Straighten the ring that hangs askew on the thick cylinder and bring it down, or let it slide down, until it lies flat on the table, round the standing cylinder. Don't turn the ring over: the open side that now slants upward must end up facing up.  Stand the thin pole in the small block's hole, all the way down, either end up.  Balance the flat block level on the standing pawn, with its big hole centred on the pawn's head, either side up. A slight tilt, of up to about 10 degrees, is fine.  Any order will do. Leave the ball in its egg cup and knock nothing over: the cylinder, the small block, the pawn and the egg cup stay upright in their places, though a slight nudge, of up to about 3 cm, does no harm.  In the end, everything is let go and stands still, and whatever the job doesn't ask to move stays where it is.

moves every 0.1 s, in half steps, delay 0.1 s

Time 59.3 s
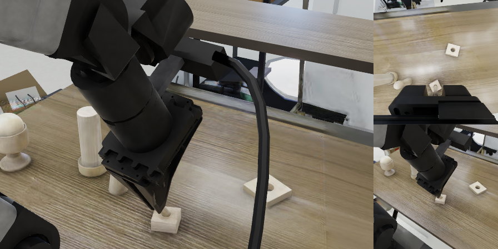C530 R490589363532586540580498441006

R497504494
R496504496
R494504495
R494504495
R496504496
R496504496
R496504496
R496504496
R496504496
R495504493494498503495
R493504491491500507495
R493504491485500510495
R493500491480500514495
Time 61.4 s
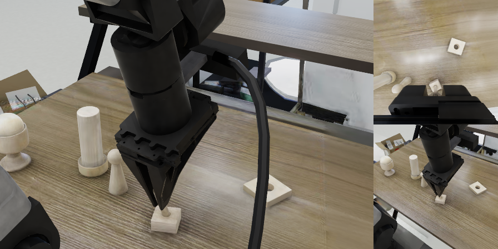C530 R490589364519596522581497442006

R496502496483500512495
R496502498485500512495
R498502500487502511495
R500502500489502509495
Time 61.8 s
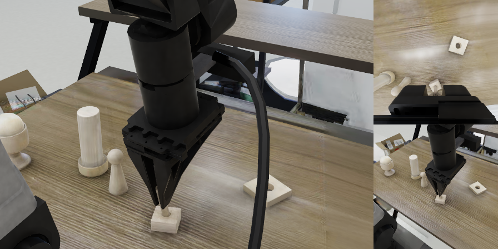C530 R491589365513598515582497442006

R498502500493502507495
R498502500496502504495
hold
hold
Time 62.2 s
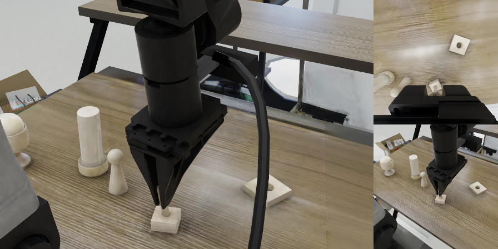C530 R491589365511599512582498442006

R498504498491502507495
R496506498487502509495
R496508498485500510495
R496510498487500511495
R498512498487500511495
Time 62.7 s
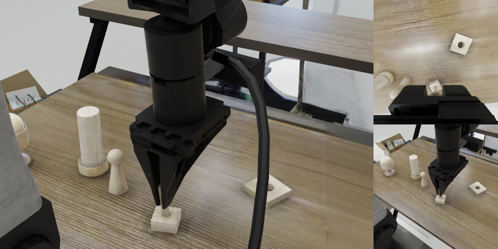C530 R491590365507600506582498442006

R498514498489500509495
R496514498493502505495
R500508502
R502502504
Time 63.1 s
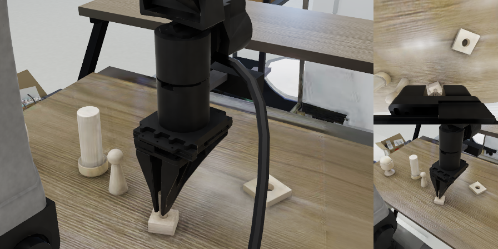C530 R491592365503600500582498443006

R502502504
R502502502
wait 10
R502502502500500500540
R502502502500500500540
R502500502500500500540
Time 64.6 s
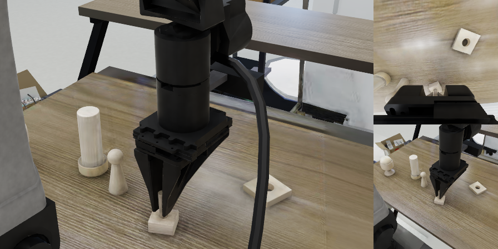C530 R490592364502600500582498443022

R505496509502500498529
R504468502504476500511
R502444496504454504507
R527430511508424503500
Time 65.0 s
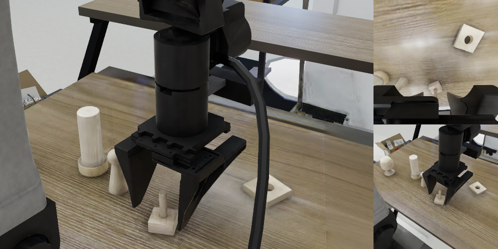C530 R490592364501600499583499445064

R551420529516406500500
R578434546520396498500
R589450550518392498500
R596470546512392499500
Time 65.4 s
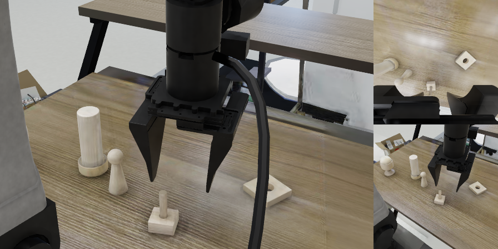C530 R498583369501600507598501481063

R594480546510392499500
R590496546510394499500
R588508547512396497500
R571520537510410499500
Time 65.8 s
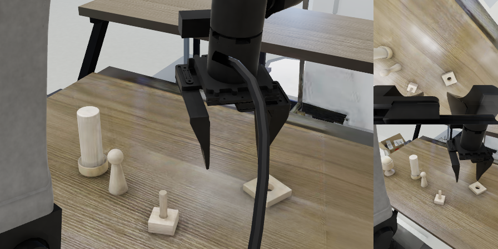C530 R513583376497599513596500527063

R559524532508424499500
R544514525506448499500
R534504522506466497500
R524492519507480495500
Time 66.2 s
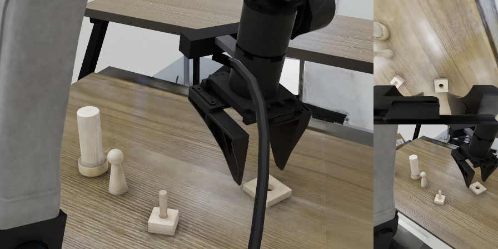C530 R520589378490599512584502555063

R520488516507486495500
R518488516507490495500
R518488516507492495500
R518488516505492494500
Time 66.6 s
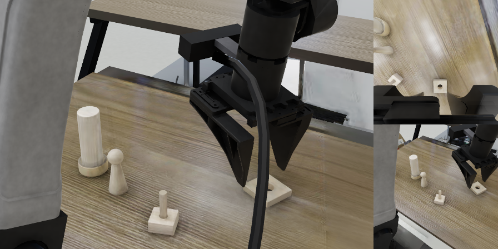C530 R521589379489599512581502558063

R518488516505494494500
R515488514504494496500
R509494507
hold
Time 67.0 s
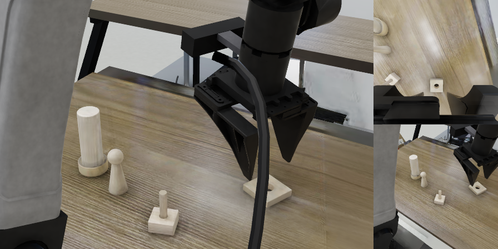C530 R523587381491599514580499561063

hold
hold
hold
hold
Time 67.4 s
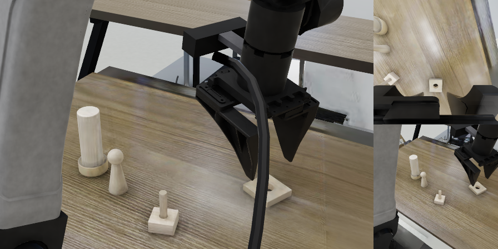C530 R523588381491599514579499561063

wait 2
R496500498
R496500498
R496500498
R496514498
R498526498
R498536498
R498534498
R498536498
R498532498
R498534498
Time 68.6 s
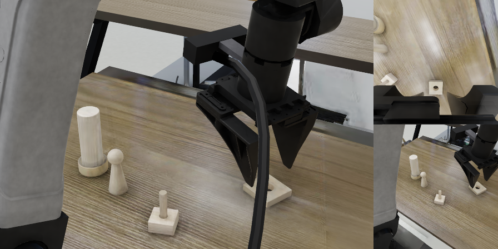C530 R523591381490599514579499561063

R498536498
R498536498
R500536498
R500528498
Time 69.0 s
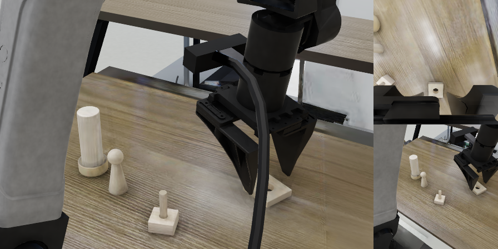C530 R523594381490599514579500561063

R500522498
R498518498
R498516498
R496516496
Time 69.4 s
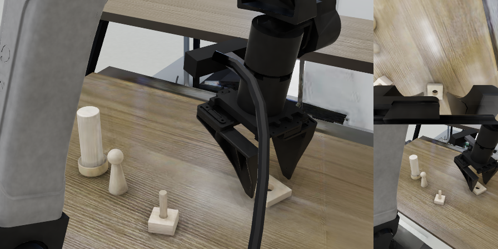C530 R523595381490599514579499561063

R496516496
R496512496
R500506498
hold
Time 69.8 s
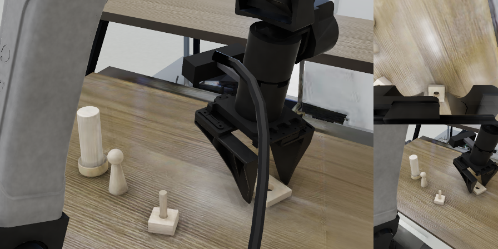C530 R523597380490599514579499561063

hold
hold
hold
hold
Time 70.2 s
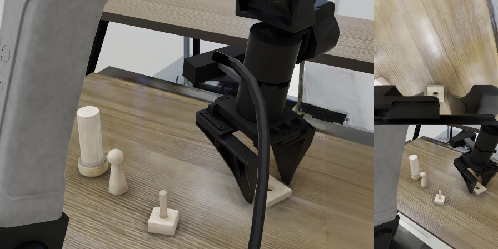C530 R523597381491598515579499561063

R498500500500500500472
R498500500500500500472
R498500500500500500485
R500500500500500498495
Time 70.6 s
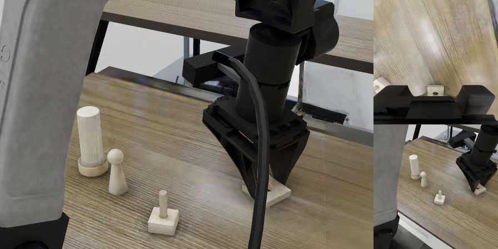C530 R523597380490599514579499561040

R500500500500500498495
R500498500500500498495
R486454501500502498505
R472410501
R448396501
R429392503504502498500
R417404503
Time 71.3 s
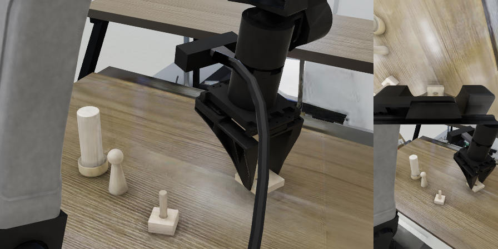C530 R519590381491598515579498561040

R434436495
R425454486495508506500
R415460481493508505500
R401454482495508506500
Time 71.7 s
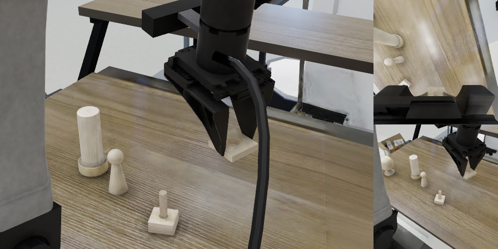C530 R510582383493598518579494562040

R421454484498506502500
R425454484498508502500
R421460482496510502500
R410460481496510502500
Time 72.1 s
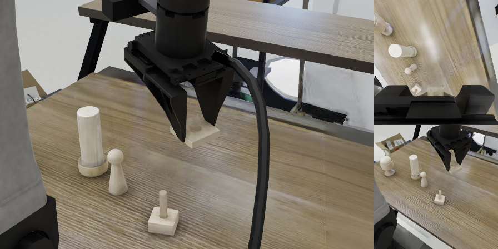C530 R499577384492598520579494561040

R426466480494508501500
R432474477494510499500
R436486475494510499500
R434490475494508497500
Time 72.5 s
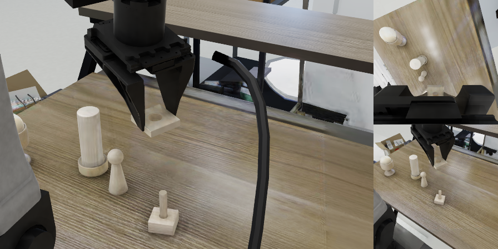C530 R487574384491598520579495561040

R446486482496508498500
R467492489498510496500
R479500490499510494500
R485506490501508494500
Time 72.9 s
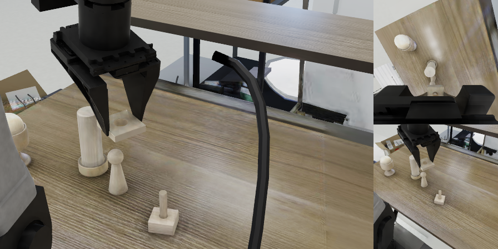C530 R477575382489598517579499561040

R488504499503506492500
R495498506507504493500
R501496510509504493500
R503498508509504493500
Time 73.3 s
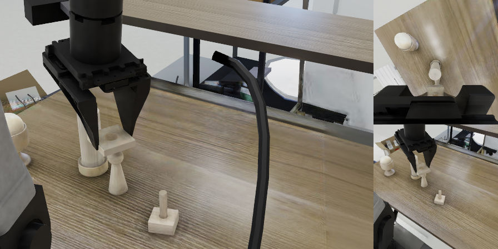C530 R475579381488598514580501560040

R505500509507504493500
R505500507507502493500
R505494509507502493500
R505490507507502493500
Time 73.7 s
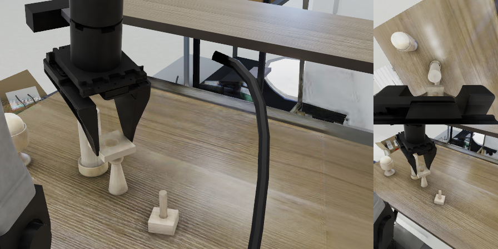C530 R475581381489598515580500559040

R505486507505502492500
R505486507505502492500
R504486504505502492500
R504486504505502492500
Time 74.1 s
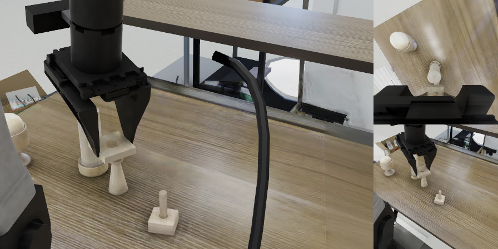C530 R475581381489598516580500559040

R504486504505502494500
R504488504505502494500
R504492504
R502496502
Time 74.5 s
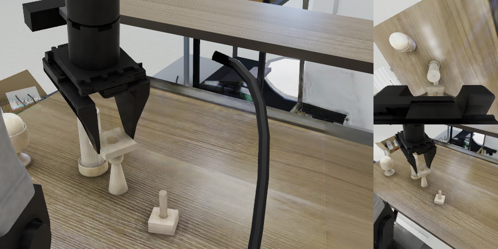C530 R475580381492598517581496559040

R502498502
R500498504
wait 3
R500504502498500502500
R500510500494500503500
R500510500494500503500
R500514500492500503500
R502520502490500503500
R502524502488500503500
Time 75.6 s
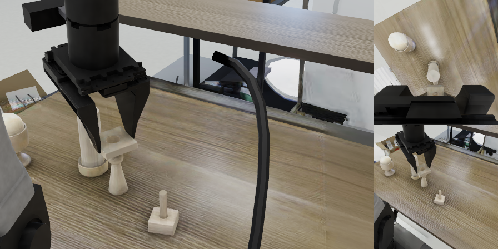C530 R475580381493598517581496558040

R502524502488500503500
R502516504492500503500
R501510506
R501506506
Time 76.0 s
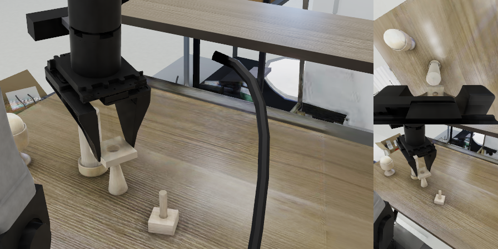C530 R475583381492599513581499559040

R501506506
R501506506
R502506504
R500504500
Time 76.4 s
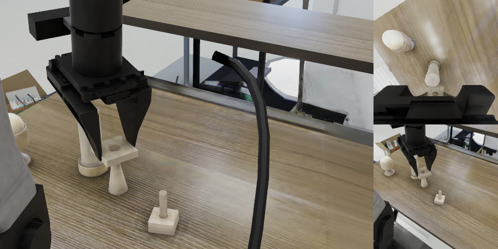C530 R475583382492599512581500559040

R500504498
R500504498
R498504498
R498504496
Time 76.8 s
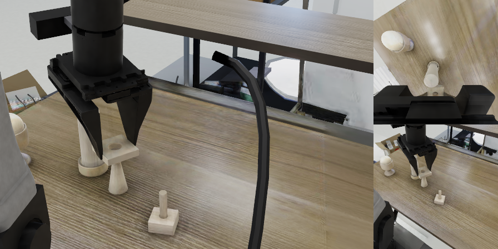C530 R475583382492599512581500559040

R498504496
R500504496
R498504496
R498504496
R498504496
R498504496498500500531
R498504496498500500531
R498502496500500500521
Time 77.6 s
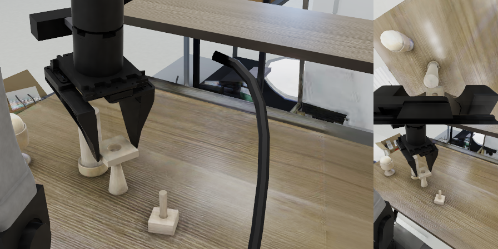C530 R475584382491599511581501559060

R500496498
R500496498
R500496500
R500494500
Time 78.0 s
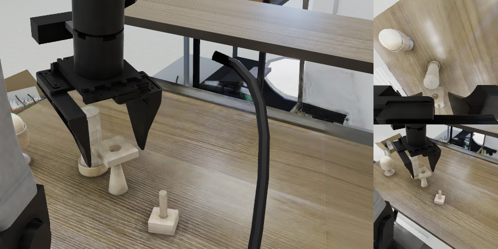C530 R475584381491599510581501559070

R500494502
R499470494500498500500
R497450488496498502500
R504434480
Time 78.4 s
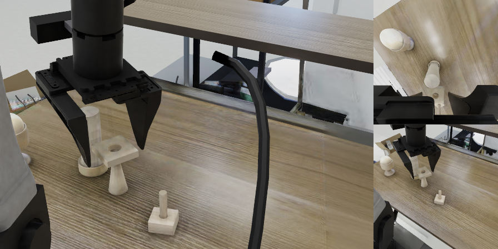C530 R475583381491599510581501559070

R511424475496496502500
R519424470500498500500
R526430466500500500500
R519450472
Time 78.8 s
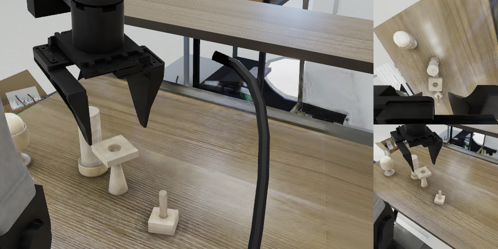C530 R477574380492599513581499559070

R508468481
R501482486494498503500
R499486488494498503500
R501486492
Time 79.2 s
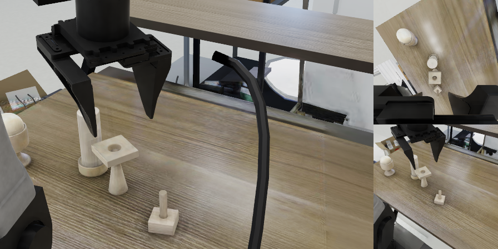C530 R479571378492599513581499559070

R501486494
R500488496
R498494496
R496500496
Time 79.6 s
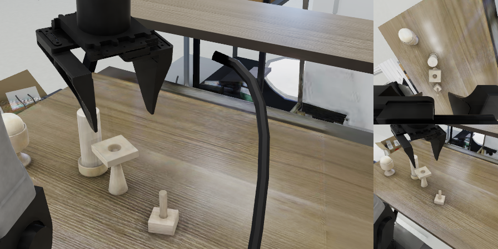C530 R479569377492599512581499559070

R498502498
hold
R500502504
R500502504
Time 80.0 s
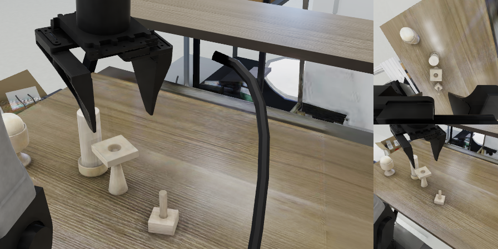C530 R479569376491599511581500559070

R500502504
R500504502
hold
hold
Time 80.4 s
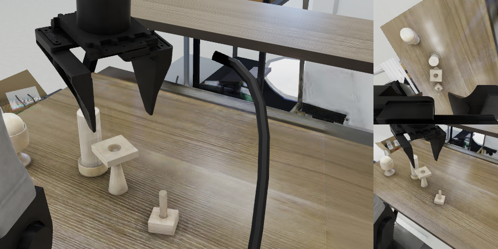C530 R479569376491599511581501559070

hold
R526514481495516491460
R555526457490534485460
R568540443486542480460
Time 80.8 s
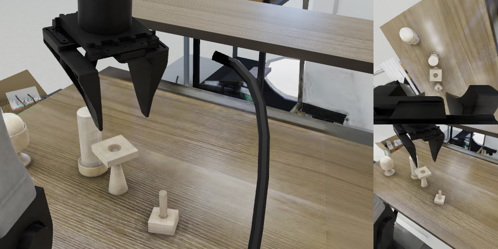C530 R480569376491599511582501557045

R571550437484544478466
R553554457488532481488
R541556474494524483500
R526554485495514489500
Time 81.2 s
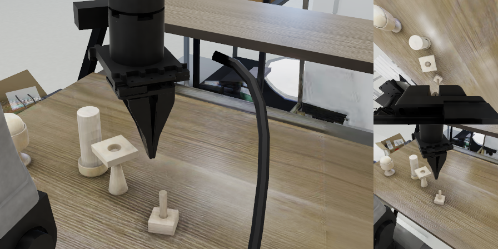C530 R488575367497600503591501541000

R514550485495510491500
R511534491499506492500
R511522495499506492500
R510512497501506492500
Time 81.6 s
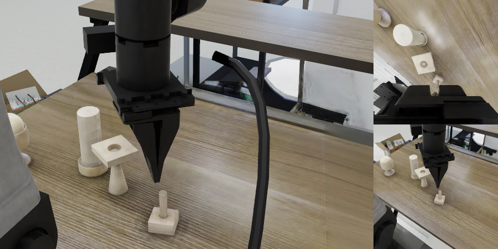C530 R489581365497600501592502538000

R510510497501506492500
R510510497499506492500
R510510497499506492500
R509510495499504494500
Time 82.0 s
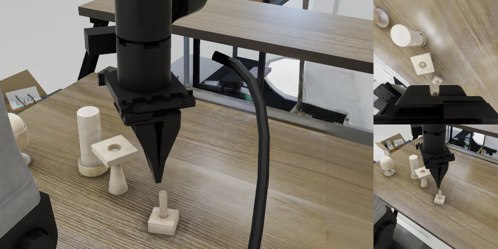C530 R490581365499600501593501538000

R505508494
R502504496
hold
hold
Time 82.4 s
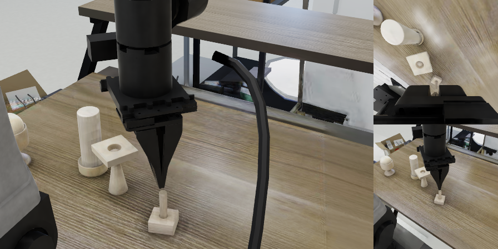C530 R490582365501600500593499536000

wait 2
R500506500498500502500
R500512500494500503500
R500510500494500503500
R502510502494500503500
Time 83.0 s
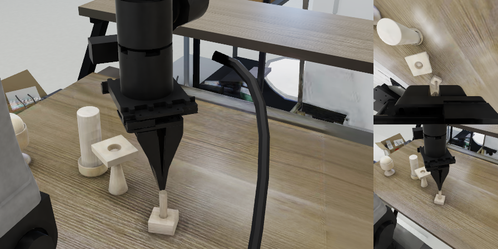C530 R490584364500600499593500536000

R502508504496500504500
R504508504
R503506506496500502500
R503506508
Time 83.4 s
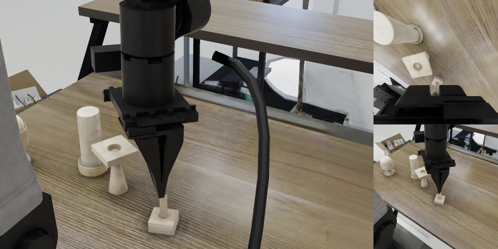C530 R490585364499600495593503536000

R503508508496500504500
R499508506
R498508504
R498508504
